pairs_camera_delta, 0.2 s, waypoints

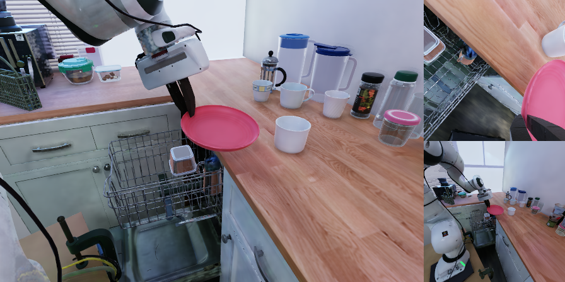R -58 -78 615, 36 87 35, 80 -9 -59, 7. Camera 389, -1 -85 -52

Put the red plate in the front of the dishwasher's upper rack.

position x=-63 y=-13 z=+66 rotation rx=+0.5 ry=+8.2 rz=+9.6 grip=-7
